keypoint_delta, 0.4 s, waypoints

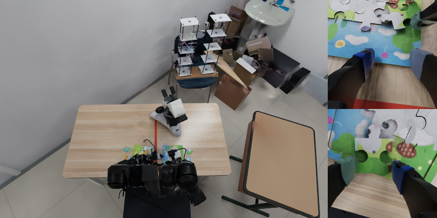R 70 1308 326, -11 94 32, 95 0 33, 40. L 3 1313 346, 87 47 11, 12 0 -99, 40. Camera 1329, 0 86 51, 100 -1 0

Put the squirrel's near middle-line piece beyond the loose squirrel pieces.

R500486501506499506493498501 L487511493487520499490520491
